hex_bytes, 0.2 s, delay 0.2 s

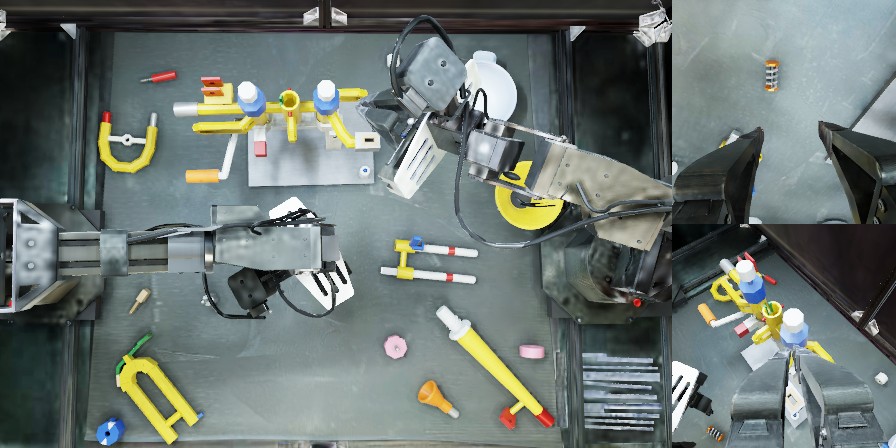R 44 544 177, -72 54 44, 55 6 83, 0. L -10 736 15, 1 100 -1, -53 2 85, 43. Camera 857, 2 100 8, 100 -2 0

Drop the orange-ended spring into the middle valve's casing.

7FA7FD8038067F6809FFF8057DF8607F280482F528
